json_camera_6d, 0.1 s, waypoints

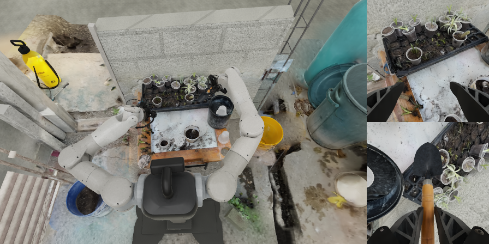R 192 -224 1266, -22 6 97, -72 -69 -12, 17. L -203 -71 1198, 24 -18 95, 94 29 -18, 69. Camera 1328, -1 -49 -87
{"right": {"position": [0.192, -0.224, 1.266], "rotation": [-0.662, 0.724, -0.196, -0.716, -0.688, -0.121], "gripper": 0.017}, "left": {"position": [-0.203, -0.071, 1.198], "rotation": [0.245, -0.938, -0.244, 0.939, 0.293, -0.182], "gripper": 0.069}}

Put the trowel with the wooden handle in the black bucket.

{"right": {"position": [0.265, -0.232, 1.249], "rotation": [-0.609, 0.789, -0.084, -0.793, -0.607, 0.047], "gripper": 0.002}, "left": {"position": [-0.203, -0.071, 1.198], "rotation": [0.244, -0.939, -0.243, 0.939, 0.291, -0.182], "gripper": 0.070}}
